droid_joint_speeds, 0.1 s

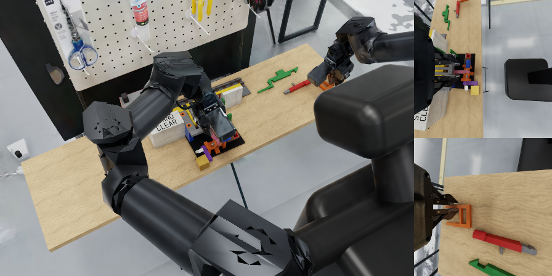R joints -74 -46 113 -55 2 6 54, 518 -481 118, 5 -25 -97, 98 18 0, 9. L joints -77 25 -95 -72 -22 -40 -60, 473 35 219, 1 -20 -98, 0 98 -20, 26. Camera -75 335 1080, 50 -26 -83, -45 -89 0

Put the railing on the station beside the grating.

[-0.02, -0.01, 0.00, -0.01, 0.00, 0.00, 0.01, 1.00, 0.00, 0.00, 0.00, 0.00, 0.00, 0.00, 0.00, 0.72]
